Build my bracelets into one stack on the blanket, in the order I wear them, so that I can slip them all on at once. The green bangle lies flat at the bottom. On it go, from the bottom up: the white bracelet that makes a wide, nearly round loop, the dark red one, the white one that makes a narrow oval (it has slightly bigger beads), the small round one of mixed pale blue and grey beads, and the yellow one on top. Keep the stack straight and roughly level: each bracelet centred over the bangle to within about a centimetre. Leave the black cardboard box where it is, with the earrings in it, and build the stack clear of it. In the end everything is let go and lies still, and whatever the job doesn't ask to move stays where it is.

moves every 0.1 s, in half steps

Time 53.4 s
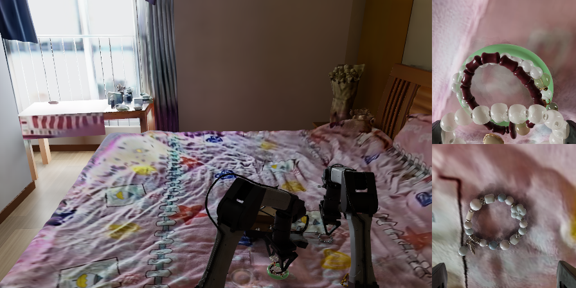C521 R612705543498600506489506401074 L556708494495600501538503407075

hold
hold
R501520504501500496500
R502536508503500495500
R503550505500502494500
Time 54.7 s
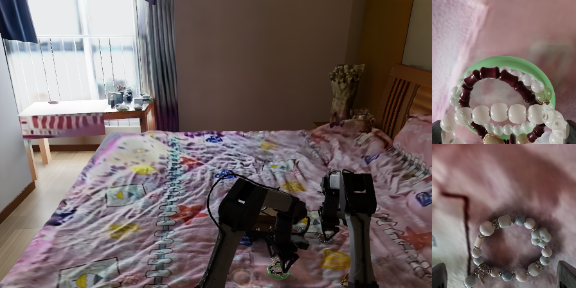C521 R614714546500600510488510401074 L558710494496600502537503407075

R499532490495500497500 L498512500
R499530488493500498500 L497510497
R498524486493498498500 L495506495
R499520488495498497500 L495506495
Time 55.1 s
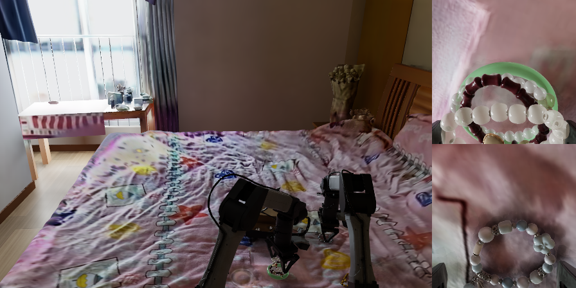C521 R614716547500600509488509401074 L558711495496600502537503407075

R499518488495500497500 L495504495
R499518488495500497500 L495506495
R499518488495500497500 L495504495
R499514490 L495504495
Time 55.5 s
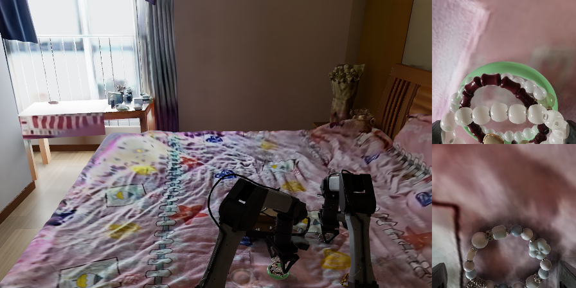C521 R614717546501600508488508401074 L558711495496600502537503407075

R499510494 L495504495
R498504499 L497502497
R496502499
R496500501
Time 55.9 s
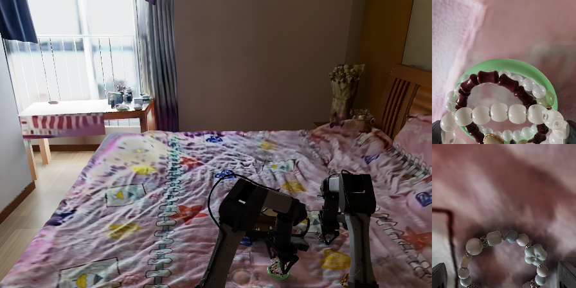C521 R614718545502600507488508401074 L558712494495600501537503407075

R496500499
hold
hold
hold
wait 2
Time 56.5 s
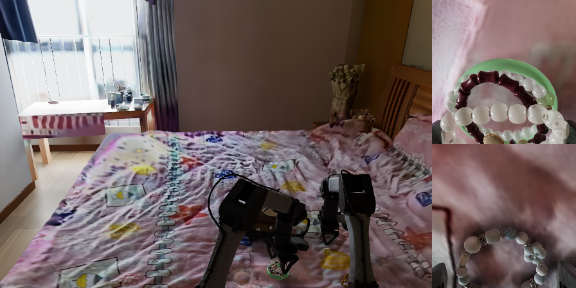C521 R614718545502600507488507401074 L558712494495600501537503407075

R500500502500500500495 L500500500500500500518
R500500500500500500495 L500500500500500498518
R500498500500500500492 L500500500500500500510
R500498502500500500492
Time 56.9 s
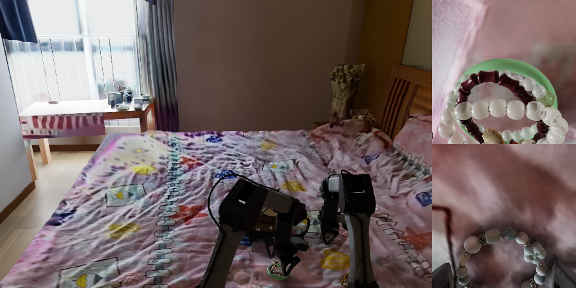C521 R614718545502600507488507401066 L558712494495600501537503407092

R500500502500500500492
R500500502500500500492
R500500502500500500492
R500500502500500500492
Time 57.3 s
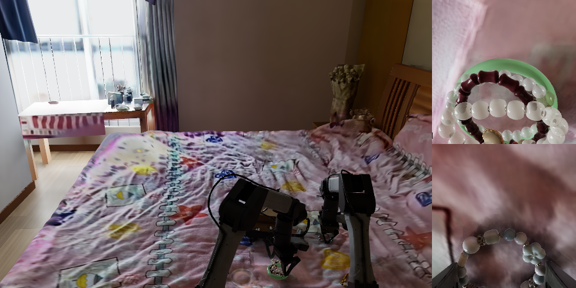C521 R614718545502600507488507401057 L558712494495600501537503407092

R500498502500500500492
R500498502500500500495
R500498502500500500495
R501482510504500499506 L506484507503500497500
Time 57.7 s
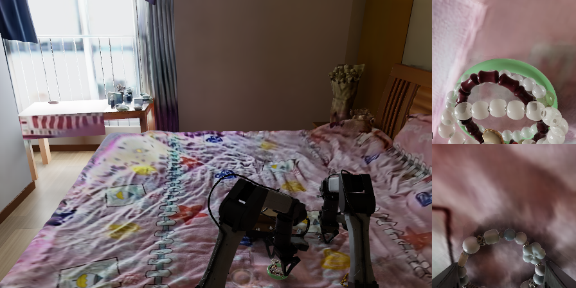C521 R614718545502600507488507401056 L558712494495600501537503407092

R501466520508500500500 L512468514507500494500
R501448520508500500500 L514452513507500494500
R500436515508500500500 L514434513506500492500
R490446494504492499500 L496440507505496495500
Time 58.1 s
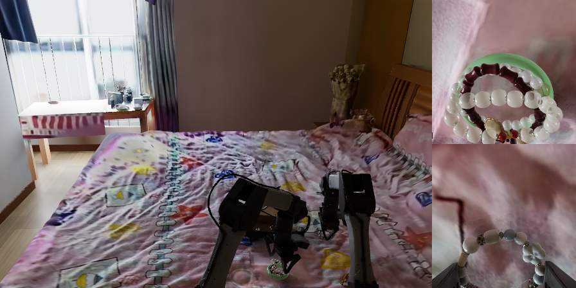C521 R614714545502600506488507401056 L558709494494600500537502407092

R480456480502484500500 L476450504503490497500
R465444470501470498500 L454446506505482495500
R454432458503460497500 L437444512505474495500
R447434454505452497500 L421446514505468495500
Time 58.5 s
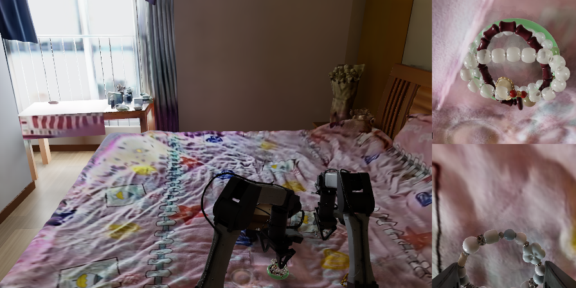C521 R607711541501600503501503400056 L551703494495600500545502411092

R444442450508448498500 L419454513505466495500
R445456446505446497500 L415460507503466495500
R446464444503444497500 L415462507503466495500
R447466446503444497500 L417462507503466495500
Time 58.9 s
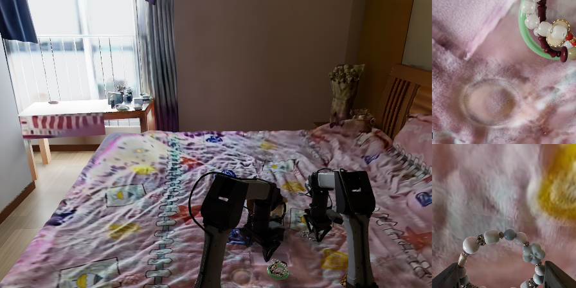C521 R598707533501600502525502403056 L539699496495600500558503419092

R447466447504444499500 L419462506503468495500
R445466448506444499500 L419464504503468495500
R445466448506444499500 L419464504503468495500
R445468448506444500500 L420464502503468495500
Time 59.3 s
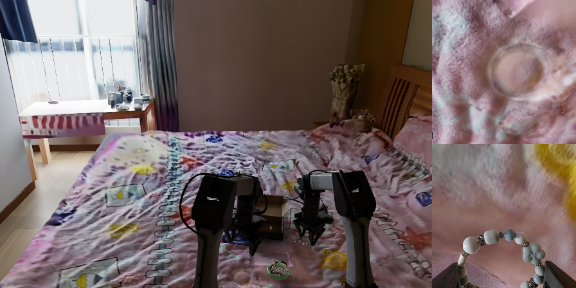C521 R588705524502600501551500414056 L525695497495600499572503430092

R448470449506444500500 L420466502503468495500
R447472447504446501500 L420466502503468495500
R445472448504446501500 L420466502503468495500
R445474446504446501500 L422468501503468495500
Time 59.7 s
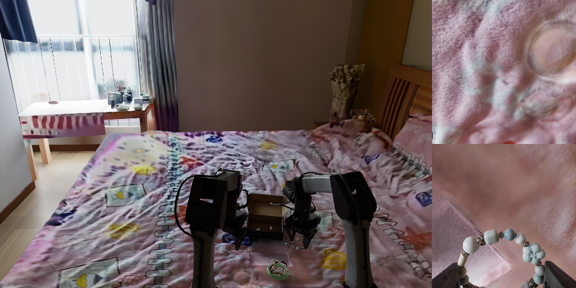C521 R577704515501600501575499434056 L509691499495600498584503446092

R447476446502446501500 L424466503505468495500
R448478443502446501500 L424464503505468495500
R448480443502446501500 L423462505507468494500
R450482441502446501500 L451464509509480494500
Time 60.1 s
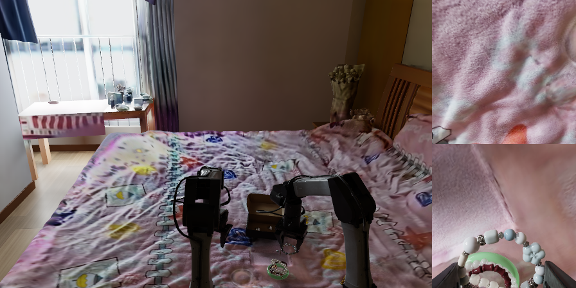C521 R567703506501600501590499457056 L495689498496600495593502462092

R453484446503450503500 L480466511511490493500
R469484460503462503500 L501470510511498493500
R477486467503468503500 L502472510511498495500
R480490470501472504500 L501472510509500496500
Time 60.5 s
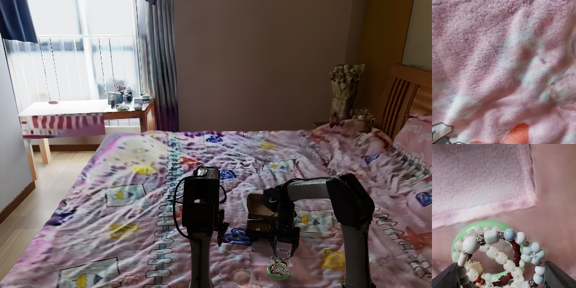C521 R560703500502600500597498476056 L494689498497600495594501465092

R479490468501474504500 L501472510509500496500
R482490471501476504500 L500478508509500496500
R486490477501480506500 L499488504
R491490482503486505500 L500496502
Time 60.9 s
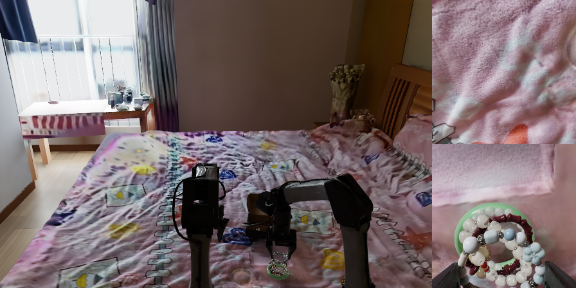C521 R557704497503600499599497486056 L494685499498600499594501465092

R495494487503490505500
R496496493503494505500
R499500494503496505500
R500504494503496505500
